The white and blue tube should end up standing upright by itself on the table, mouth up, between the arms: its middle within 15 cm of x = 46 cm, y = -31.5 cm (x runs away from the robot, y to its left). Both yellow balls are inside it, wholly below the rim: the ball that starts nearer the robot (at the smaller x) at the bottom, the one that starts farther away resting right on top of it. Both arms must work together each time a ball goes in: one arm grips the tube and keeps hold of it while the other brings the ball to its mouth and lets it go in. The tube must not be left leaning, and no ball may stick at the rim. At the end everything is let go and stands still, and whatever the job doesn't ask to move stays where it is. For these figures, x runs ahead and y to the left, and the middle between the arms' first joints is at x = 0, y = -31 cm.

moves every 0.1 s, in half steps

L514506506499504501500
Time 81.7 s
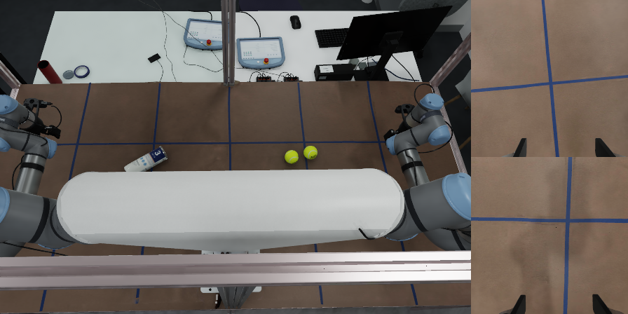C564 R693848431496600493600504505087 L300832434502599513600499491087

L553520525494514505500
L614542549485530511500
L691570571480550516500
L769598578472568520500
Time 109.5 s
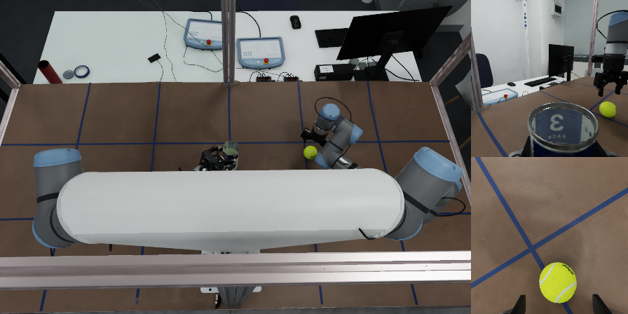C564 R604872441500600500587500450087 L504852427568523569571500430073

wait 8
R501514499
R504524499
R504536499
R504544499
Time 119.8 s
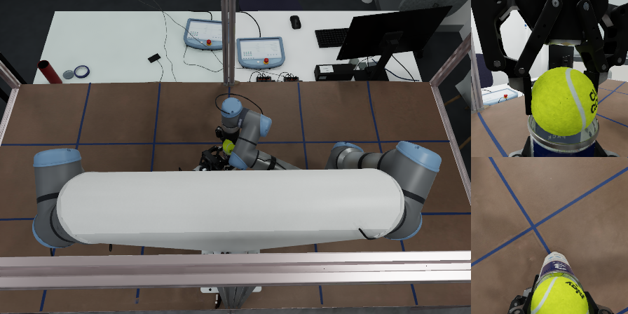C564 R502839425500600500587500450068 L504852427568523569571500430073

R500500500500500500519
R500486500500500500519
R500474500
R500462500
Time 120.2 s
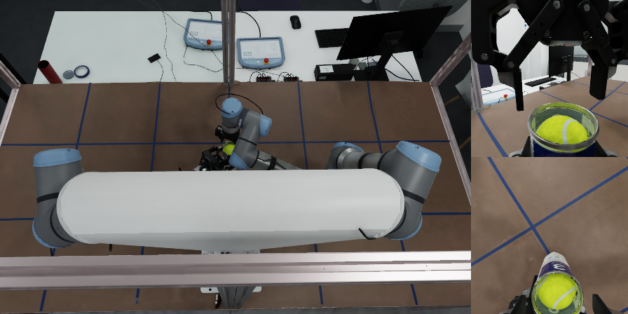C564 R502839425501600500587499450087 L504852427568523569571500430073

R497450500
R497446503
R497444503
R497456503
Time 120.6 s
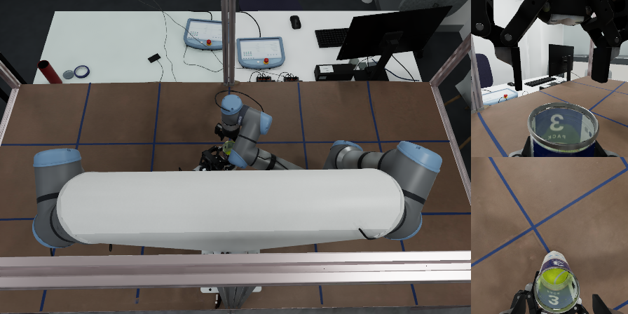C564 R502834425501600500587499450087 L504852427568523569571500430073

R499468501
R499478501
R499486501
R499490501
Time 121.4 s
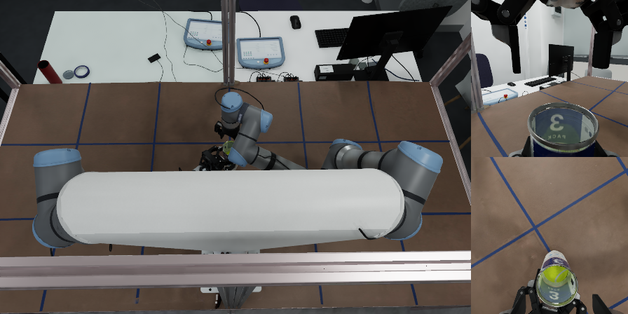C564 R502830425501600500587499450087 L504852427568523569571500430073

hold
hold
hold
hold
R506496500 L500500500501500499514
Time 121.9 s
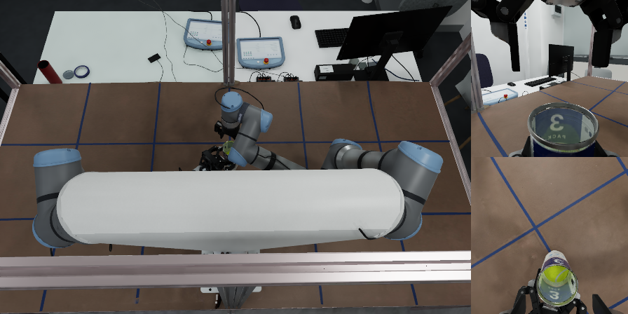C564 R502830425500600500587500450087 L504852427568523569571500430073

R508492500 L500500500501500499514
R513486499 L500502500501500499514
R517482501 L500502500500500500514
R518480499 L500502500500500500510
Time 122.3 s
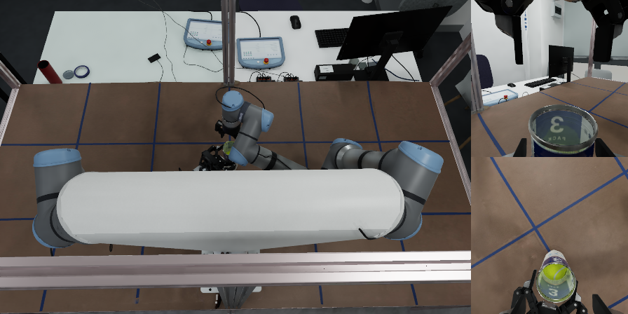C564 R503828425500600500587500450087 L504852427569522569571500430087

R520480501
R521478499 L492496491
R523478501 L485492484
R523478501 L478488477
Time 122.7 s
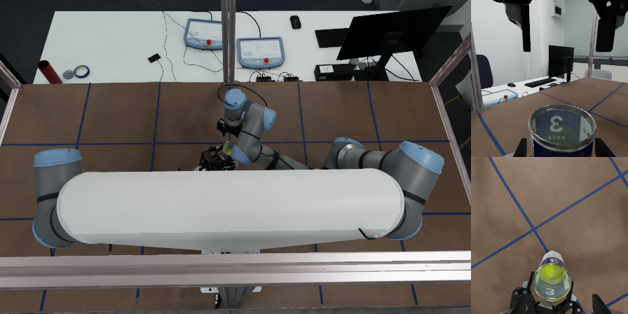C564 R505825425500600500587500450087 L503852426569522569571500430087

R524476499 L473486474
R524476499 L470484471
R524476499 L470482471
R524476499 L470480471
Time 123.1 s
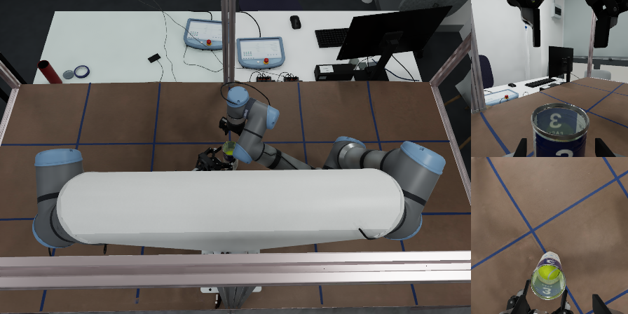C564 R507822425500600500587500450087 L500850423569522569571500430087

R524476499 L470478471
R523476501 L471478472
R523476501 L470474473
R523476501 L470472473
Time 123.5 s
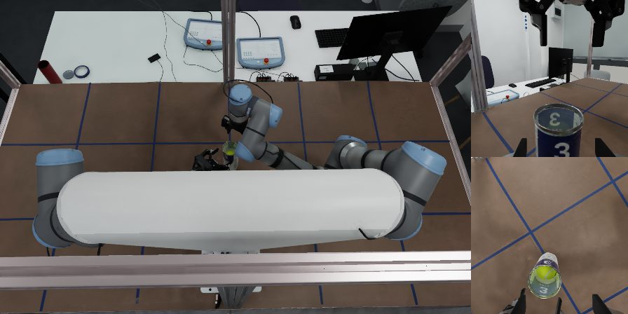C564 R510819425500600500587500450087 L496847419569522569571500430087

R523476501 L471472475
R524476499 L474470475
R524476499 L474468475
R524476499 L475468476
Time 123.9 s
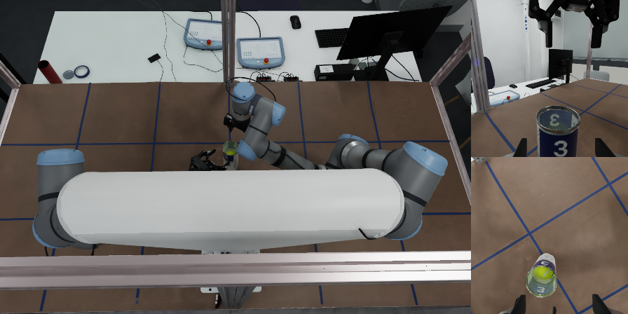C564 R512816425500600500587500450087 L493844416569522569571500430087

R524476499 L475468476
R523476501 L475468476
R518484499 L481476482
R514490501 L486482488
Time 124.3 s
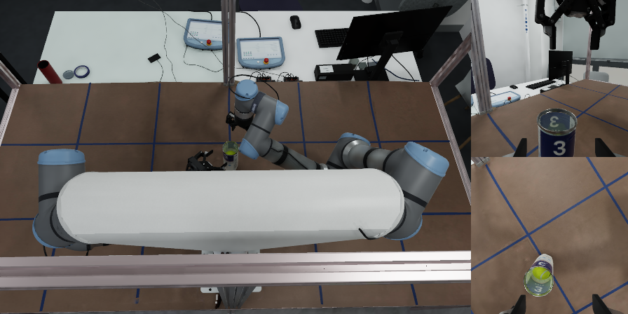C564 R515813425500600500587500450087 L491840414569522569571500430087

R508496500 L492490494
R506500500 L494494497
R504500502 L497498500
R503502500
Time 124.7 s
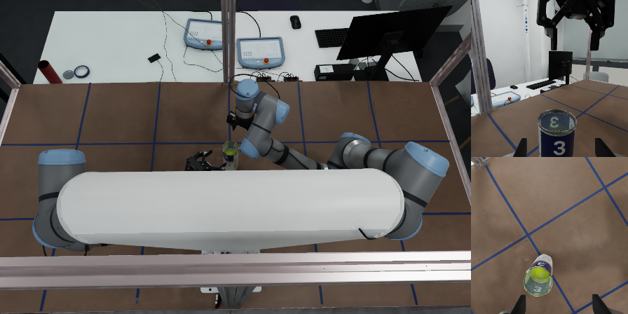C564 R515812425500600500587500450087 L490839413569522569571500430087

hold
hold
hold
hold
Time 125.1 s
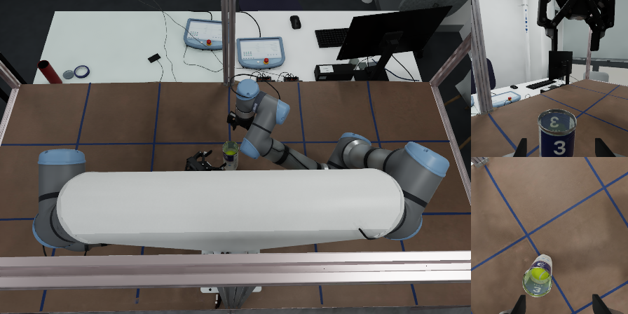C564 R515812425501600500587499450087 L490839413568523569571500430087

hold
hold
hold
hold
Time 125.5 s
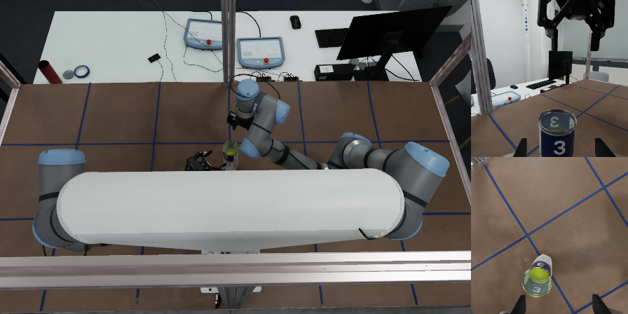C564 R515812425501600500587499450087 L490839413568523569571500430087

hold
hold
hold
hold
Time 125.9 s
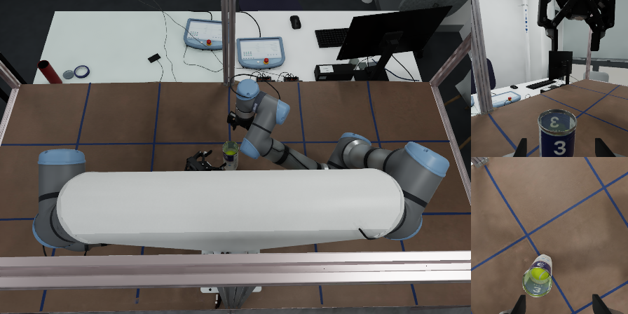C564 R515812425501600500587499450087 L490839413568523569571500430087

done
